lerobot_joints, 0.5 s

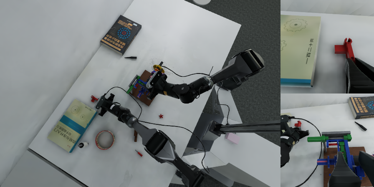R joints 54 113 -92 -54 54 87, 408 13 185, 76 -5 -64, -9 -100 -2, 33. L joints -10 142 -94 -33 -16 21, 629 203 19, 87 0 -50, 2 -100 4, 8. Camera 321 237 876, 13 -22 -97, -87 -49 0
{"right_j1.pos": 53.8, "right_j2.pos": 113.0, "right_j3.pos": -91.5, "right_j4.pos": -54.4, "right_j5.pos": 53.8, "right_j6.pos": 87.3, "right_grip.pos": 35, "left_j1.pos": -10.4, "left_j2.pos": 141.6, "left_j3.pos": -94.1, "left_j4.pos": -33.4, "left_j5.pos": -16.1, "left_j6.pos": 20.8, "left_grip.pos": 9}

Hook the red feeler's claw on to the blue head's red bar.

{"right_j1.pos": 53.8, "right_j2.pos": 113.0, "right_j3.pos": -91.5, "right_j4.pos": -54.4, "right_j5.pos": 53.8, "right_j6.pos": 87.3, "right_grip.pos": 35, "left_j1.pos": -10.1, "left_j2.pos": 137.6, "left_j3.pos": -93.0, "left_j4.pos": -40.3, "left_j5.pos": -13.0, "left_j6.pos": 26.2, "left_grip.pos": 0}
